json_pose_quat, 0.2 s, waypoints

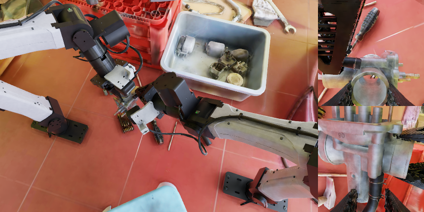R 153 83 161, 30 78 -54, 19 51 84, 30. L 132 130 176, -19 -46 -87, -93 37 1, 33. Camera -113 -59 728, 39 12 -91, 31 -95 1
{"right": {"position": [0.153, 0.083, 0.161], "rotation": [0.089, 0.157, 0.865, 0.469], "gripper": 0.030}, "left": {"position": [0.132, 0.130, 0.176], "rotation": [0.215, 0.545, -0.798, 0.139], "gripper": 0.033}}

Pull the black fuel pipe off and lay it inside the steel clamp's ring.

{"right": {"position": [0.154, 0.085, 0.160], "rotation": [0.081, 0.165, 0.863, 0.470], "gripper": 0.031}, "left": {"gripper": 0.000}}
